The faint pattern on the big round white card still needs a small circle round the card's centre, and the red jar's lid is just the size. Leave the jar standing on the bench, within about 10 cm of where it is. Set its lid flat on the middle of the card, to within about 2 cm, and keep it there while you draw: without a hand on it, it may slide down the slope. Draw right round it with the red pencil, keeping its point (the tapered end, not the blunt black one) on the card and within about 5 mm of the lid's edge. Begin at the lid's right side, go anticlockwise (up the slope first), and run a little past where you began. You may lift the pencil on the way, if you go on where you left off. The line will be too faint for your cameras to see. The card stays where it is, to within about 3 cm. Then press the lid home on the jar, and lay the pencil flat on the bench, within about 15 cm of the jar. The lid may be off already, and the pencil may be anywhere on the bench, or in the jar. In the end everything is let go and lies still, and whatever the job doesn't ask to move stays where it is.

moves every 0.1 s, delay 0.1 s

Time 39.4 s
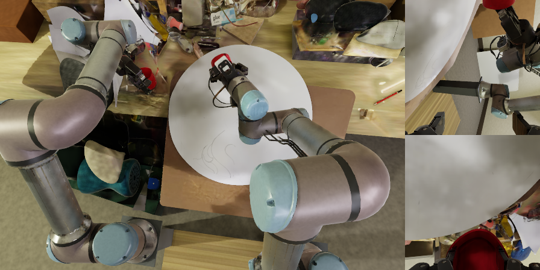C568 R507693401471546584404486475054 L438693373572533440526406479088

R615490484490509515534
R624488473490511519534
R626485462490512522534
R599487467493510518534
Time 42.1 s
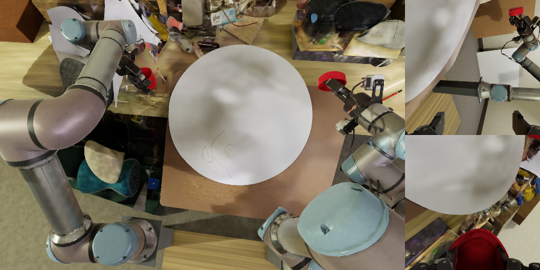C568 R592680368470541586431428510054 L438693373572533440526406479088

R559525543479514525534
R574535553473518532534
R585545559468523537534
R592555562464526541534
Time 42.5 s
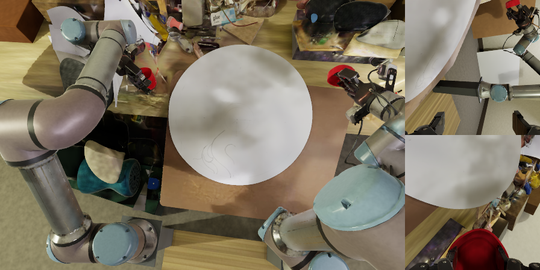C568 R605685377471549582448420529054 L438693373572533440526406479088

R596565562460530544534
R574553547468524534534
R573560544466525534534
R570566540464527534534
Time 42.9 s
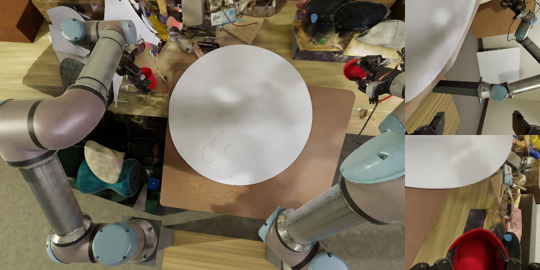C568 R626698391469562572485422560054 L438693373572533440526406479088

R572575538460530536534
R571582535457532537534
R566584529456533535534
R557582522457531532534
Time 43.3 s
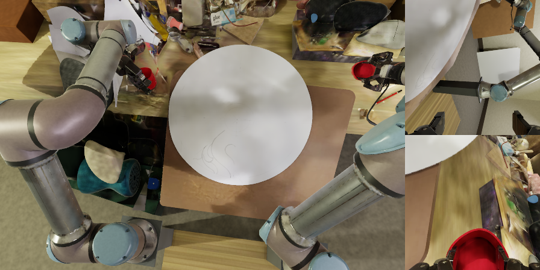C568 R643715400464572559522445581054 L438693373572533440526406479088

R548576515460529528534
R538567509465525523534
R528555504471520518534
R520540502479515513534
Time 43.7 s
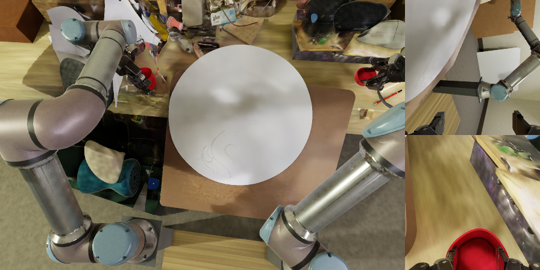C568 R656733404458580543552482584054 L438693373572533440526406479088

R512527500486509508534
R507516500492505505534
R504509500496503502534
R502505500498501501534
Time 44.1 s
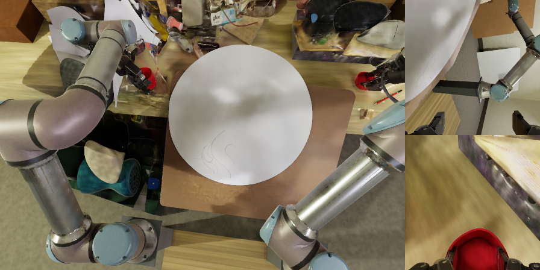C568 R659740405455582536560498580054 L438693373572533440526406479088

R501503500499501501534
R500502500499500500534
R500502500500500500534
R500501500500500500534
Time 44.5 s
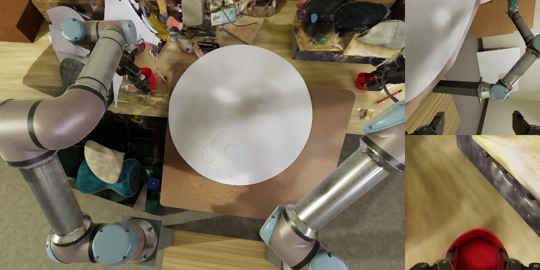C568 R659741404454582535561500579054 L438693373572533440526406479088

R500501500500500500534
R500500500500500500534
R500500500500500500534
R500500500500500500534
R500500500500500500534
R500500500500500500496
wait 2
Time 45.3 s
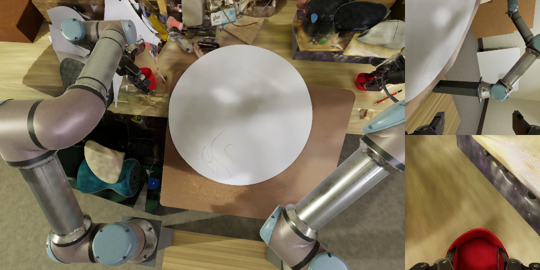C568 R659741404454582535561500579054 L438693373572533440526406479088

hold
hold
hold
hold
hold
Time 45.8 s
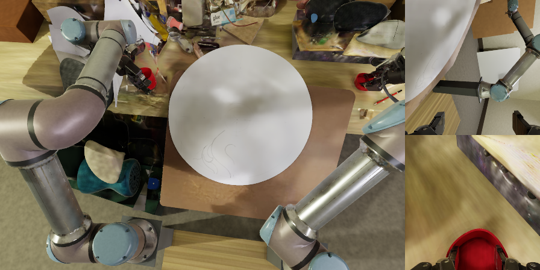C568 R659741404454582535561500579050 L438693373572533440526406479088

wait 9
R500494500500498499480
R500488499500496498480
R502483498500493495480
R502479497500490493490
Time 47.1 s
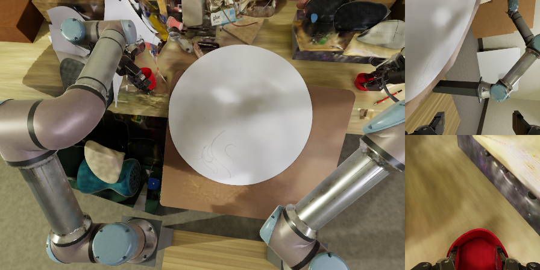C568 R660741404454582534560500580044 L438693373572533440526406479088

R505476494500485491493
R506477492499482489500
R508479489499479488500
R510481487499478487500
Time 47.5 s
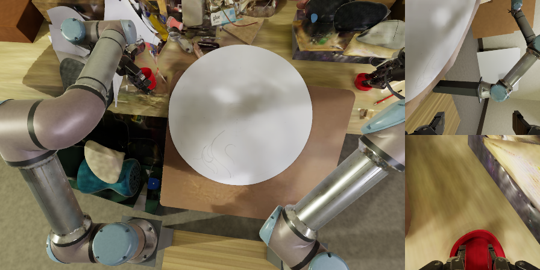C568 R660736403456585529551497586030 L438693373572533440526406479088

R511484484499477486500
R512487483499477486500
R513490482499477486500
R514492481499476486500
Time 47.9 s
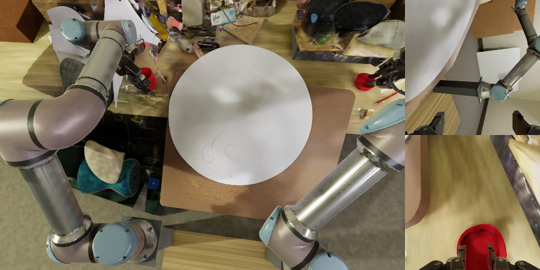C568 R663733399461590520534493594030 L438693373572533440526406479088

R514494481499476486500
R514495481499476486500
R515496481499476485500
R514497481499477486500
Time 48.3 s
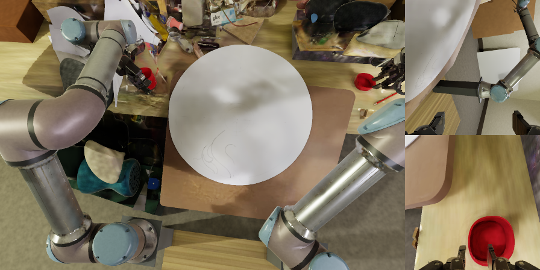C568 R666732394469594512514492599030 L438693373572533440526406479088

R511498485500482489500
R510498486500483490500
R510499487500484490500
R509499488500486491500
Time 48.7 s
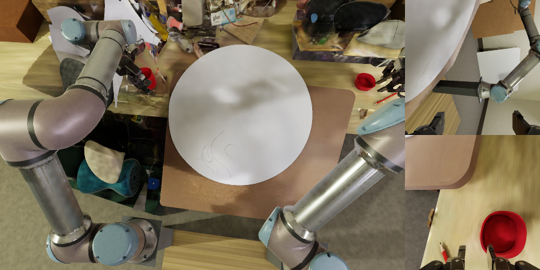C568 R669732390476597507496492600030 L438693373572533440526406479088

R509499488499486491500
R508499489499486491500
R508498490499487492500
R507498491500488493500
